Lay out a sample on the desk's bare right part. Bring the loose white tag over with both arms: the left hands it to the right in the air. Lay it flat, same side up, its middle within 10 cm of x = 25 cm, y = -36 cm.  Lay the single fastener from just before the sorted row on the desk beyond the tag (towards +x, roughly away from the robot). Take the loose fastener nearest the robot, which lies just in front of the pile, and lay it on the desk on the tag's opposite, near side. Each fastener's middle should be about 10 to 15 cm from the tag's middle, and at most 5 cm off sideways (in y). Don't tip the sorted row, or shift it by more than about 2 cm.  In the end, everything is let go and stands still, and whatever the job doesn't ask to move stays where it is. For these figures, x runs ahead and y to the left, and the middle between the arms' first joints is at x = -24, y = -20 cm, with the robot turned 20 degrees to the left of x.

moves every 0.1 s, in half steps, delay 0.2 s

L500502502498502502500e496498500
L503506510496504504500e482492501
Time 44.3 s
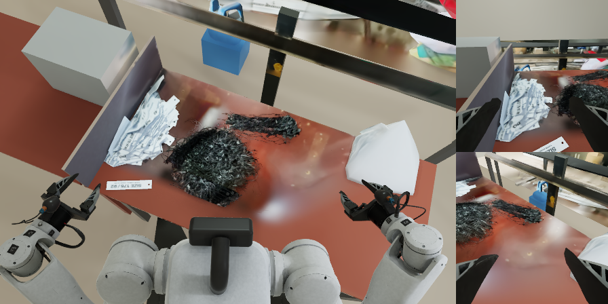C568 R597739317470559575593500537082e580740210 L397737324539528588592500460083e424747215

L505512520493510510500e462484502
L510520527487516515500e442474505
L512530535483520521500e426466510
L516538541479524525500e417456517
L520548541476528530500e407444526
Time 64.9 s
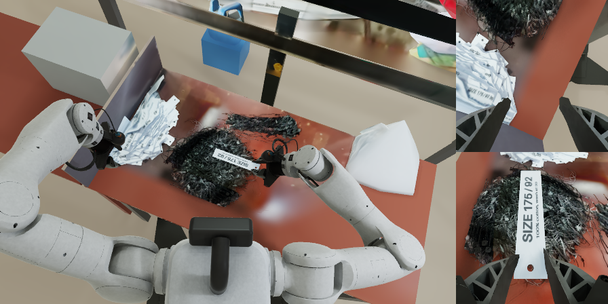C568 R525773345440577524537500593032e611721265 L415749345517599501505500400060e401642277

hold
R504502500e502496500
R512512501498498500500e504488500
R528526502498496500500e510476501
R548538501496494500500e512466499
R568546500494494500500e516458497
R590548501494496500500e516452495
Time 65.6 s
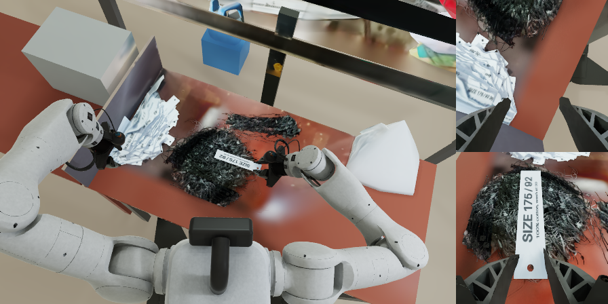C568 R528776345439576522534500594032e612717265 L415749345517598501505500400060e401642277

R614548497e515448489
R634546492e515448481
R645540485498504496500e513450477
R651530479500508496500e510452473
R647520471502508498500e508458469
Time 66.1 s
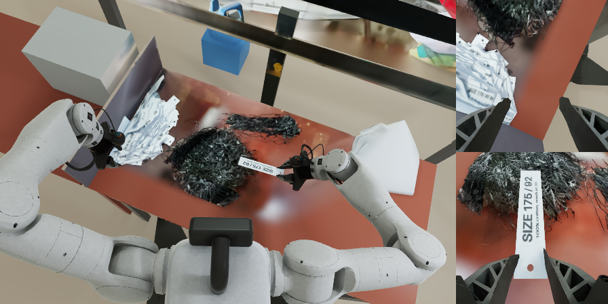C568 R552787343437576518531503595032e616706262 L415749345517598501505500400060e401642277

R636514464502508498500e506466468
R616508465502508498500e504474472
R588504471502508498500e503480478
R555502481e501488486
R523504487e500496494
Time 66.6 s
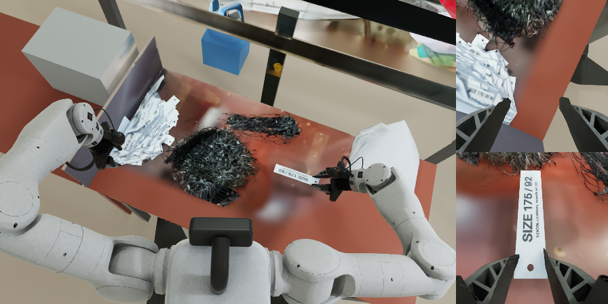C568 R584791336439576523536500593032e618697255 L415749345517598501505500400060e401642277

R506502496
R504500496
R504500498
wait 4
R500512500
R500522500
R498528500
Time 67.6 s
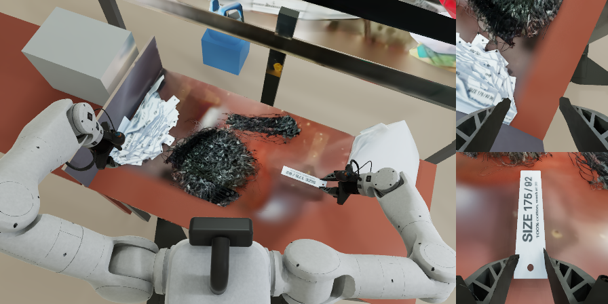C568 R589792334440576524537500593032e618696254 L415749345517598501505500400060e401642277

R500520500
R500518500
R500520500
R500520500
R500518500
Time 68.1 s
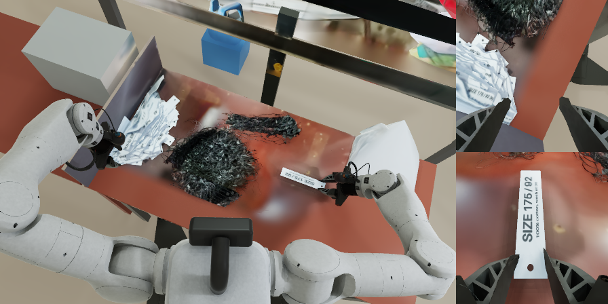C568 R589797334440576524537500593032e618698256 L415749345517598501505500400060e401642277

R500516502
R500512500
R500506500
R500504502
R500504502500500500514
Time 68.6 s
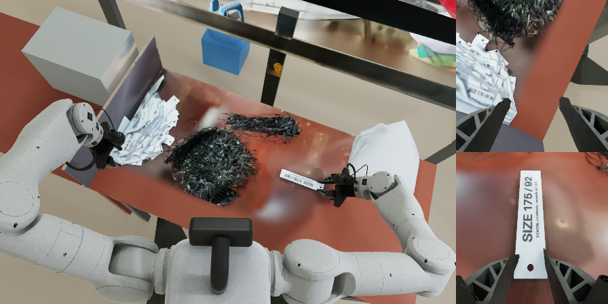C568 R589800334440576524537500593032e617700257 L415749345517598501505500400060e401642277

R500502502500500500514
R500502500500500500509
hold
hold
hold
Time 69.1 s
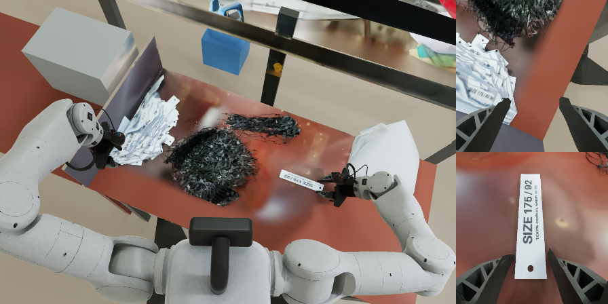C568 R589800334440576524537500593045e617700257 L415749345517598501505500400060e401642277

R500492500
R500486500
R500476500
R500468504
R500466504
R498478504
R498490502
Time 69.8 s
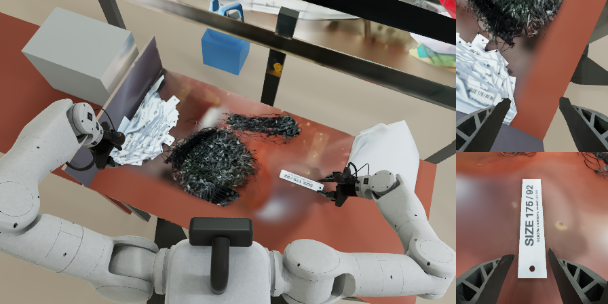C568 R589796334440577524537500593045e618698256 L415749345517598501505500400060e401642277

R498496502
R498496502
R498496502
R498496502
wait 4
R496502504500498498500e500504504
R481504519496492492500e499514516
R460506540493488488500e496528536
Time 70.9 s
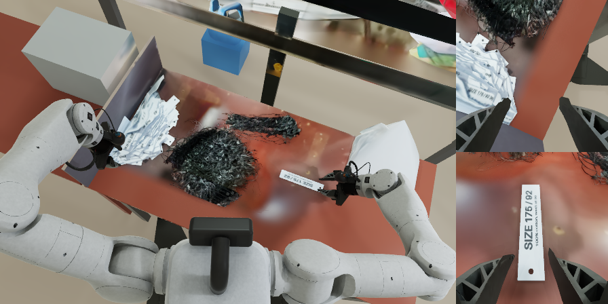C568 R589795334440577524537500593045e617698256 L415749345517598501505500400060e401642277

R444498563493486484500e491538553
R438490576493486480500e486542563
R435474590497488478500e480542569
R437464592501492480500e476536570
R443456586503496484500e476526562
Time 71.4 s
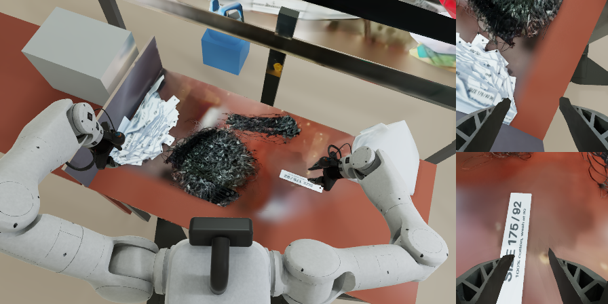C568 R579795346451586512529503596045e615705266 L415749345517598501505500400060e401642277

R454460567503500486500e479518551
R473472544504502492500e486510531
R487488519e495504512
R498498504
hold
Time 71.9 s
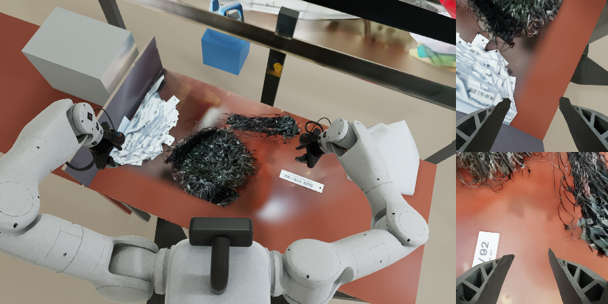C568 R568787362462592512527499596045e611711278 L415749345517598501505500400060e401642277

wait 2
R496506506e495504510
R481520523496498498500e482512535
R461532544492494494500e460518571
R444538561489492491500e440518596
R436532576491492485500e420508609
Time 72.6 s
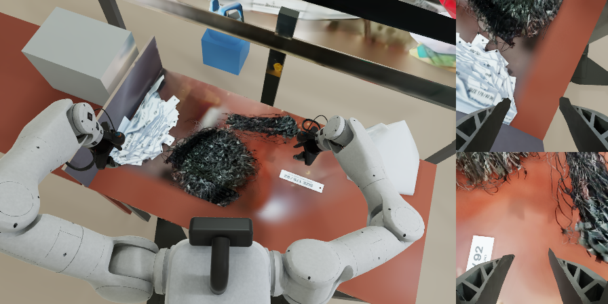C568 R567788364462592511527499596045e609712281 L415749345517598501505500400060e401642277

R439520582493490478500e406494610
R445502583496490474500e400480602
R457486579500492472500e405472584
R472478564502494474500e421472561
R484480541503496484500e450480535
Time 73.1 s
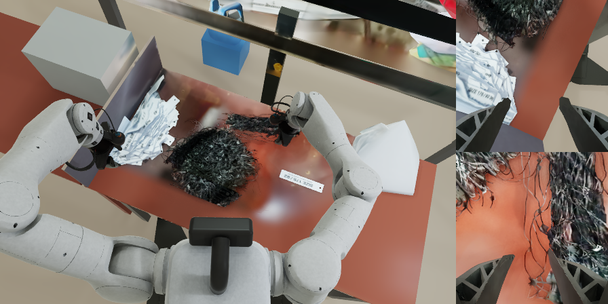C568 R550795384478598501518503598045e588712308 L415749345517598501505500400060e401642277

R497492516502500494500e481490513
R504500504
hold
hold
hold
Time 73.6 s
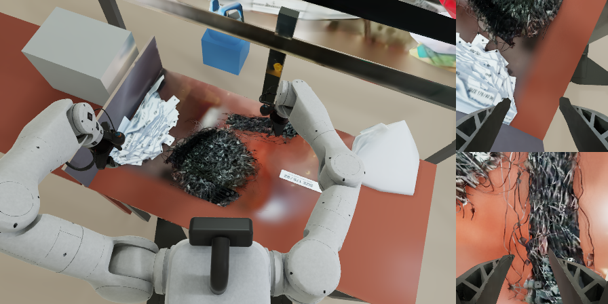C568 R547792390488599502516500599045e578708315 L415749345517598501505500400060e401642277

hold
R502506504500498500489
R506514504500496500489
R506512502500498500493
R506514500500498498487
R506516502500496498487
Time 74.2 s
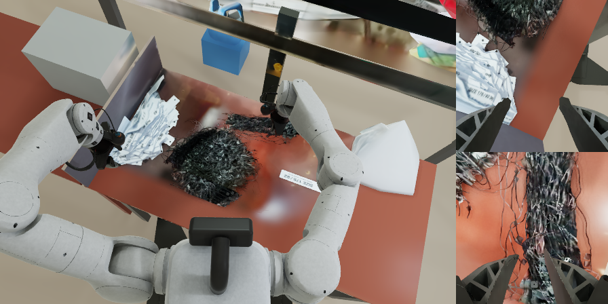C568 R548793391487599502515500599035e577709316 L415749345517598501505500400060e401642277

R506516502498496500493
R506514502498498500487
R506514500500498500488
R506516498500498500493
R506512498
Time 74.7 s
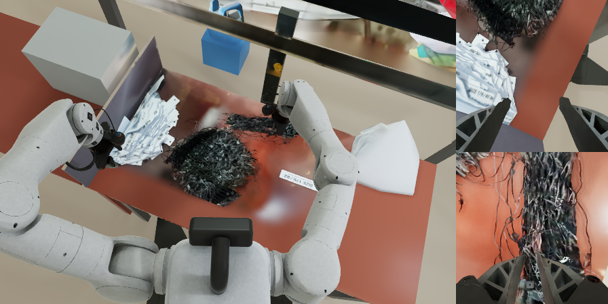C568 R550795393488599502513500599015e575709317 L415749345517598501505500400060e401642277

R504510498e494494504
R500512498e492494504
R504510500
R500508502
R498508500
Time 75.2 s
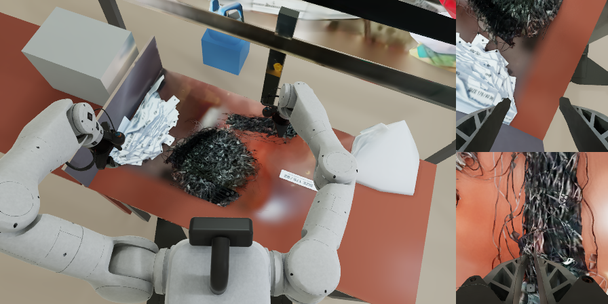C568 R550798392488599502512500599011e575709317 L415749345517598501505500400060e401642277

R498508498
R500508496
R498508498
R500510498
R498510496
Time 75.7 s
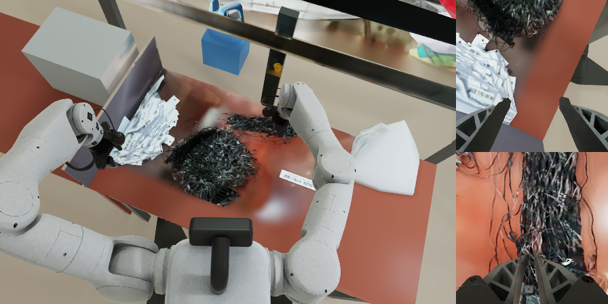C568 R550799393488599502512499599011e574710317 L415749345517598501505500400060e401642277

R500510496
R498508496
R500508498
R498510498
R498510498
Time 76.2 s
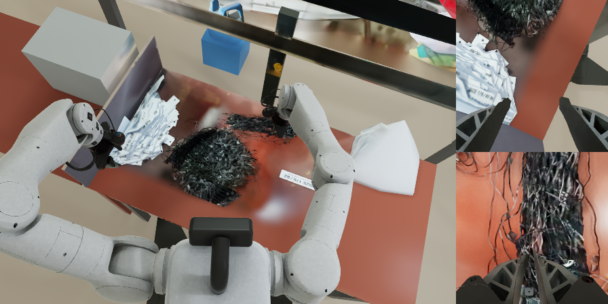C568 R551800393488599502512499599011e574710317 L415749345517598501505500400060e401642277

R498510496
R500508496
R500506496
R500504498
R500504498
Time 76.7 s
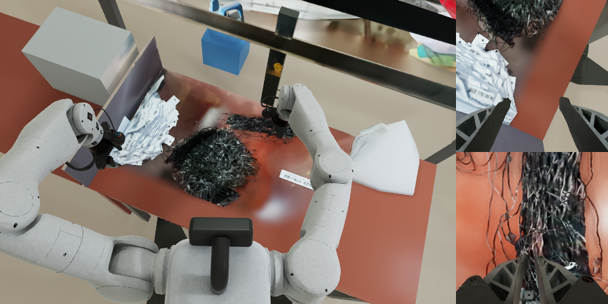C568 R550801393488599502512499599011e573711317 L415749345517598501505500400060e401642277

R500504498
R498504498
hold
hold
hold
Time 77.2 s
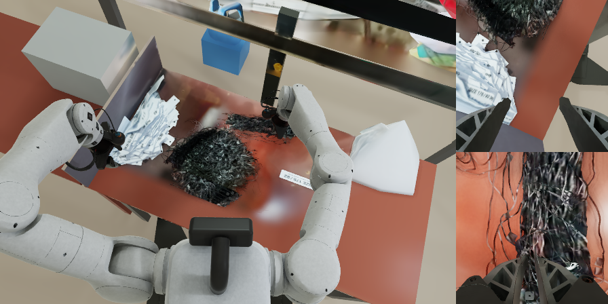C568 R550802392488599502512500599011e573711317 L415749345517598501505500400060e401642277

hold
hold
R500502500
hold
hold
R500502498500500500495
R500502498500500500495
R500502498500500500495
R502502498498500500495
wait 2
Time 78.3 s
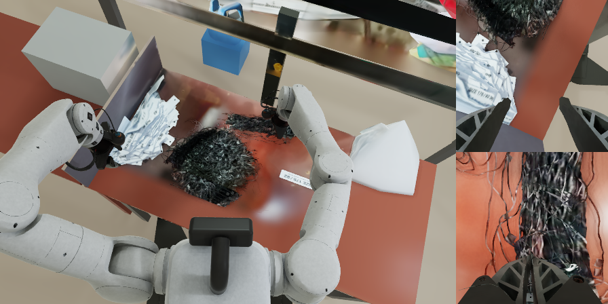C568 R550802393487599502512499599001e573711317 L415749345517598501505500400060e401642277

hold
hold
R500494496500500498505
R500484494
R500474494
R500466496
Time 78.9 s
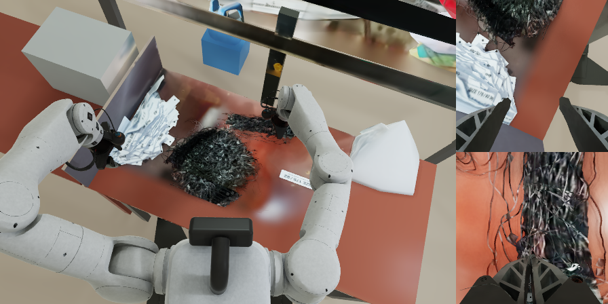C568 R550802392488599501512500599000e573711317 L415749345517598501505500400060e401642277

R498464496
R496464496
R496470498
R498480502
R498488506
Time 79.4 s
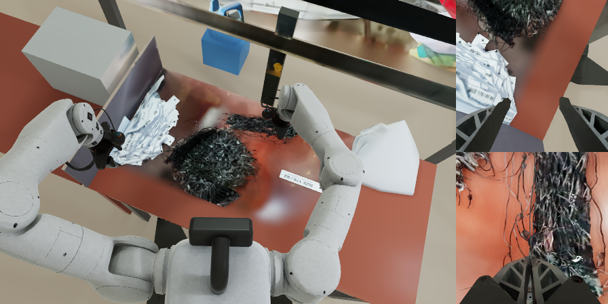C568 R550796389488599501512501599000e579708315 L415749345517598501505500400060e401642277

R498492508
R500492508
R498492506
R498492506
R498494506
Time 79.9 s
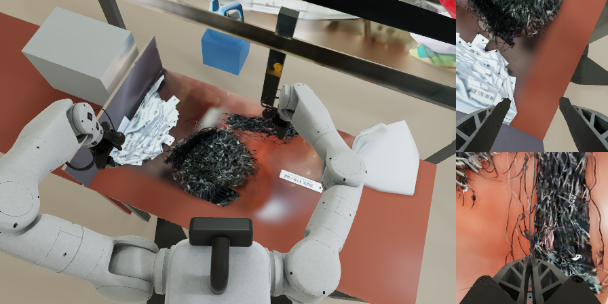C568 R550795388488599501512501599000e580707315 L415749345517598501505500400060e401642277

R500496504
hold
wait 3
R518498499e510494495
R564492494502504496500e535480484
R623488481506510492500e566462466
